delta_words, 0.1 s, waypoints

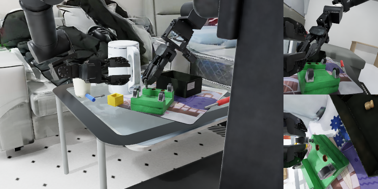R 23 308 1051, -55 82 -16, 29 1 -96, 20. L -54 244 964, 88 9 47, 5 96 -27, 28. Camera 387, 0 33 94, 100 0 0

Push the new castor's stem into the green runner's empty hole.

R down 10 near 1 tipaway 0 close 20 L right 1 tipaway 0 open 2
